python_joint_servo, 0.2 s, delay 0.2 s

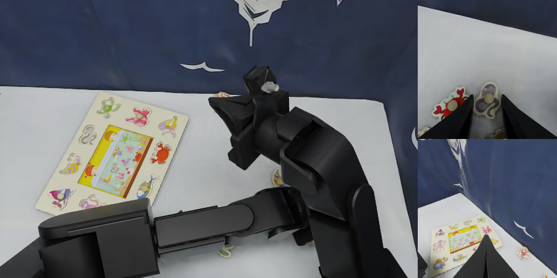R joints -18 9 16 -124 -37 15 64, 398 -22 289, 62 74 -26, 76 -64 0, 0. L joints 35 1 -78 81 34 6 -40, 329 -240 32, 25 -72 -64, -94 -33 0, 34. Camera 96 -21 747, 47 1 -88, 3 -100 0
right.servo_j([-0.314, 0.161, 0.277, -2.156, -0.645, 0.263, 1.119])
right.gripper.move(0.000)
left.servo_j([0.607, 0.021, -1.369, 1.416, 0.589, 0.105, -0.699])
left.gripper.move(0.034)

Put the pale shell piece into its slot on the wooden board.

left.servo_j([0.606, 0.034, -1.372, 1.388, 0.594, 0.101, -0.680])
left.gripper.move(0.035)
